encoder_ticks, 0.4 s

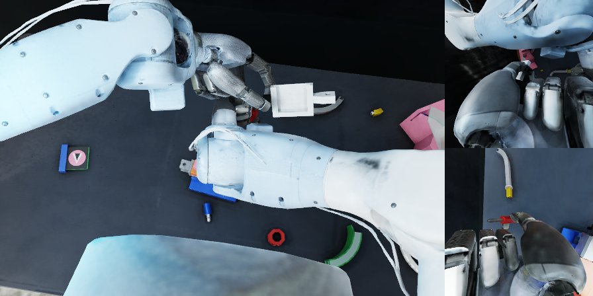R joints 91 -10 -32 77 -128 45 -30, 531 -71 52, 48 -69 -54, -82 -57 0, 12, tips -49 -83 193, -46 -101 195, -27 -76 98, -7 -80 92, 11 -87 83. L joints 106 -28 -14 82 -22 23 -22, 460 -74 268, -51 -65 -56, 80 -13 -58, 18, tips -45 83 194, -45 111 195, -22 76 100, -3 78 94, 16 85 83. Camera 201 -15 773, 33 2 -94, 5 -100 0
3079,1939,1686,2927,587,2557,1703,12,-49,-83,193,-46,-101,195,-27,-76,98,-7,-80,92,11,-87,83,3254,1724,1886,2977,1803,2313,1793,18,-45,83,194,-45,111,195,-22,76,100,-3,78,94,16,85,83

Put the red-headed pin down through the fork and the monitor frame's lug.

3109,1669,1781,3239,680,2485,1681,0,-49,-83,194,-46,-101,195,-27,-76,98,-7,-80,92,11,-87,83,3254,1724,1886,2977,1803,2313,1793,0,-45,83,194,-45,111,195,-22,76,100,-3,78,94,16,85,83
